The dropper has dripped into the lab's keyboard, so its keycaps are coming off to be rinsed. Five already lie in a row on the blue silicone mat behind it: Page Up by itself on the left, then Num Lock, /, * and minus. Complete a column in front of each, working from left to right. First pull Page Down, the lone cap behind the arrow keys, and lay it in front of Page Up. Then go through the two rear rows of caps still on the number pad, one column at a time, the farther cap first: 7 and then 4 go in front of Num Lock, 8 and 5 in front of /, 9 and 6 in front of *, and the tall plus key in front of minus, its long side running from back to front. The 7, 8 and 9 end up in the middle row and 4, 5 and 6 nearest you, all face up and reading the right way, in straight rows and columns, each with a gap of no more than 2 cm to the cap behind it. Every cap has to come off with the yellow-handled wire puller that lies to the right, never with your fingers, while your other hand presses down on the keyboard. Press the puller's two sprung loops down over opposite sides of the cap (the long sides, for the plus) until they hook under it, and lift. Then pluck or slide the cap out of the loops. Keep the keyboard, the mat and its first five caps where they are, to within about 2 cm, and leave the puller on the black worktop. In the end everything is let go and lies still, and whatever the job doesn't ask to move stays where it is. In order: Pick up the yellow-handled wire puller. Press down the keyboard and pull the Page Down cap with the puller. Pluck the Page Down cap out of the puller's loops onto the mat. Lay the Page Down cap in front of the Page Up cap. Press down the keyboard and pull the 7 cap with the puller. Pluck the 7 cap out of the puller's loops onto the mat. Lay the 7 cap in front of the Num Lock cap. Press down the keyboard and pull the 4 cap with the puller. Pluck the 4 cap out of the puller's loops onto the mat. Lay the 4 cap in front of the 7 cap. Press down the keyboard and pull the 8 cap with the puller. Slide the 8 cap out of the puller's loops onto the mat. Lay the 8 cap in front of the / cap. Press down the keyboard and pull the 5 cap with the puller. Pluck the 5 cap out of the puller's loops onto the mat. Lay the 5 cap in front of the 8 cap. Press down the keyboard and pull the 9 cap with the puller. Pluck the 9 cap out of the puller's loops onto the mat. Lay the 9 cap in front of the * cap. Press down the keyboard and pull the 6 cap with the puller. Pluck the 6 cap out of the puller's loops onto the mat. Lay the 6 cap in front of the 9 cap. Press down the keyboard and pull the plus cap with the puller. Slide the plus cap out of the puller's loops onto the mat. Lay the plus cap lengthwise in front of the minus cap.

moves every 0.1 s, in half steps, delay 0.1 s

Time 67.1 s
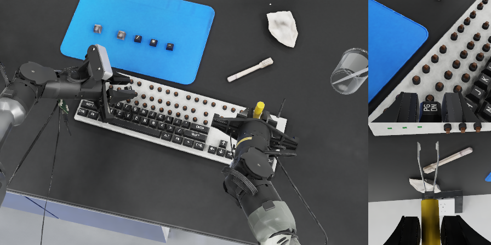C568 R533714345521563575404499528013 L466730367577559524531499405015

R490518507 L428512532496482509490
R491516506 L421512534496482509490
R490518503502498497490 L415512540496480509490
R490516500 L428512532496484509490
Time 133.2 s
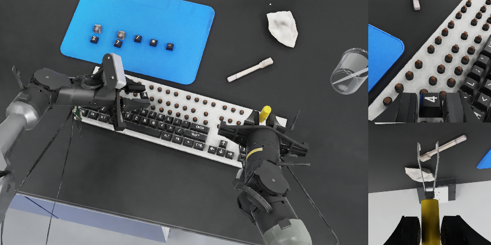C568 R535708341516558580403494523013 L474731362581555519524498403016

R505524514496508495490 L440478538495476494490
R502524514498506496490 L437476543496476495490
R505528514496508495490 L429474547496474495490
R503522512497506498490 L444474541497478493490
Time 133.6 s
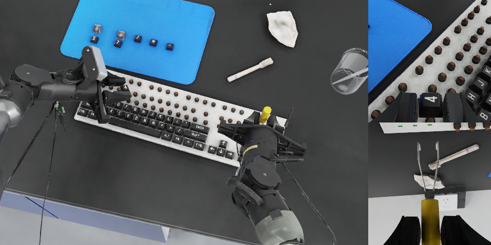C568 R536713342521560577404499527013 L463731367577559525533497406016

R501520508 L440474543497476493490
R500518507 L434474546497474493490
R500520507 L429476550497474493490
R499518504 L444478541497478493490
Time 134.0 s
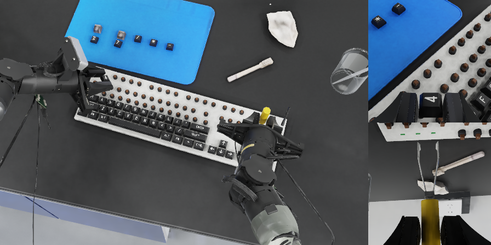C568 R537716343523561576404500529013 L452730373573561532542497409016

R499518502 L442492539497480493490
R496516502 L436504540497482493490
R496516502 L438510542499482492490
R495512504 L434514541500484490490
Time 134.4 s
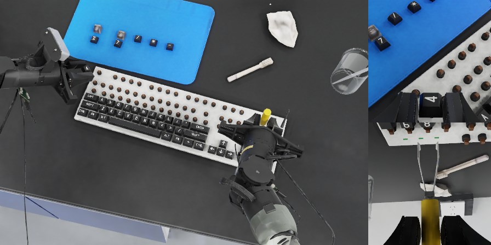C568 R537718343524560576405500530013 L441730378568563537549498413016

R496508502 L431518541500484490490
R496506502 L437514539500486490490
R496504502 L448518534500488490490
R496504502 L455522532503490490490
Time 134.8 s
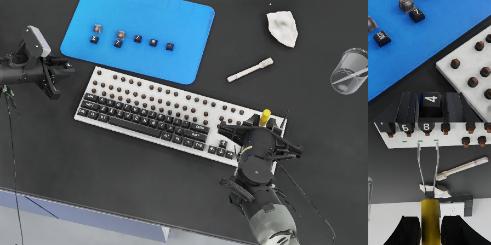C568 R537719343524560576405500530013 L429736383565564540554497416016

R496504502 L476524522503492490490
R496504502 L489522515503494490490
R496504502 L501516513503494490490
R496504502 L504514515504492488490
